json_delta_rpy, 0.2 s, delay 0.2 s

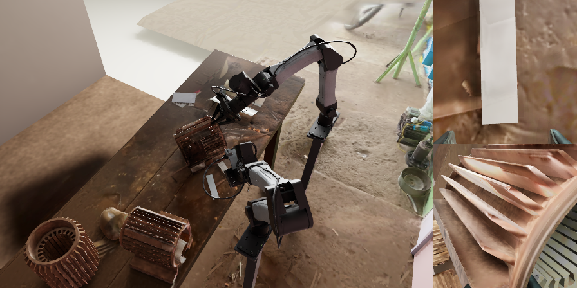R 328 88 181, 53 60 -60, -30 -53 -79, 23. L 185 176 41, 51 -29 -81, -49 -87 0, 50. Camera -186 859 1093, 37 -56 -75, -84 -54 -1

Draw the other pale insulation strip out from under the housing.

{"right": {"rotation": {"roll": 0.0, "pitch": 0.0, "yaw": 0.1}, "grip": 0.00}, "left": {"position": {"x": 0.0, "y": 0.0, "z": 0.7}, "grip": 0.52}}
